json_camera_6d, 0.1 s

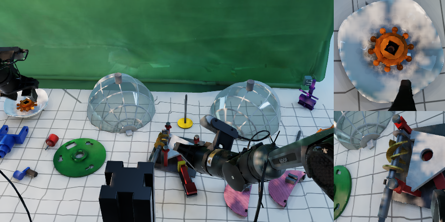R 51 105 876, -41 -1 91, 82 44 38, 0. L -392 -44 1018, 13 38 92, 99 0 -15, 50. Camera 718, 0 -77 -64
{"right": {"position": [0.051, 0.105, 0.876], "rotation": [0.405, -0.898, 0.171, 0.815, 0.439, 0.377], "gripper": 0.000}, "left": {"position": [-0.392, -0.044, 1.018], "rotation": [0.057, -0.926, 0.373, 0.989, 0.003, -0.146], "gripper": 0.050}}

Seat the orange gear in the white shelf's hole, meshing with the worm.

{"right": {"position": [0.051, 0.105, 0.876], "rotation": [0.404, -0.899, 0.170, 0.816, 0.438, 0.377], "gripper": 0.000}, "left": {"position": [-0.424, -0.056, 1.030], "rotation": [0.052, -0.944, 0.325, 0.998, 0.035, -0.058], "gripper": 0.052}}
